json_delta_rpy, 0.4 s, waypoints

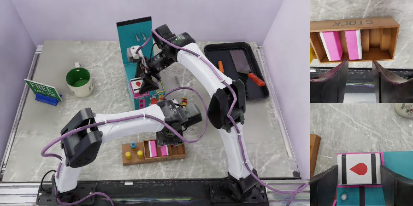R 362 51 190, -24 79 -56, 96 26 -4, 65. L 163 -55 102, 26 -4 -96, 10 -99 7, 37. Camera -174 22 975, 50 -3 -87, -2 -100 3

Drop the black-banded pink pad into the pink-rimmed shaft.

{"right": {"position": {"x": 4.2, "y": -2.9, "z": 13.9}, "rotation": {"roll": 0.5, "pitch": -3.2, "yaw": 0.0}, "grip": 0.27}, "left": {"position": {"x": 0.7, "y": 9.9, "z": -11.1}, "rotation": {"roll": 3.7, "pitch": -0.1, "yaw": 0.1}, "grip": 0.40}}
